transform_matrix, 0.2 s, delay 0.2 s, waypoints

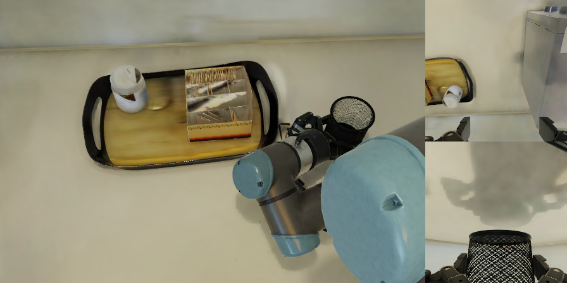R 510 -261 76, 58 -70 -42, 77 64 -1, 85. L 372 464 424, 48 0 -88, 0 100 0, 88. Camera 0 0 855, 53 3 -85, 1 -100 -2
right matrix: -0.275 0.767 0.580 0.510 0.317 0.642 -0.698 -0.261 -0.908 -0.008 -0.419 0.076; gripper: 0.085
left matrix: -0.879 0.002 0.477 0.372 0.002 1.000 0.000 0.464 -0.477 0.001 -0.879 0.424; gripper: 0.088

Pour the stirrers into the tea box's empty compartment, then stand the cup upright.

right matrix: -0.274 0.763 0.585 0.512 0.322 0.646 -0.692 -0.260 -0.906 -0.002 -0.422 0.056; gripper: 0.046
